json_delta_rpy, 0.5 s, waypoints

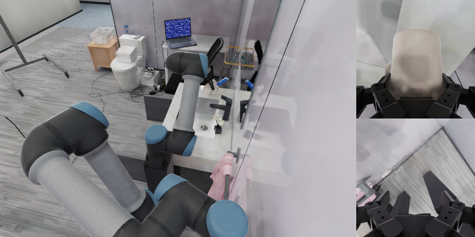R 324 -245 878, -1 0 -100, -64 -77 1, 85. L 228 1016 607, 38 12 -92, -32 95 -1, 76. Camera 269 -397 1557, -16 70 -69, 97 23 0

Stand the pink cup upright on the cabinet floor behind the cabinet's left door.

{"right": {"position": {"x": 0.0, "y": 0.0, "z": -0.1}}, "left": {"position": {"x": -32.9, "y": -8.9, "z": 23.9}, "rotation": {"roll": 7.1, "pitch": -20.7, "yaw": -4.7}, "grip": 0.43}}
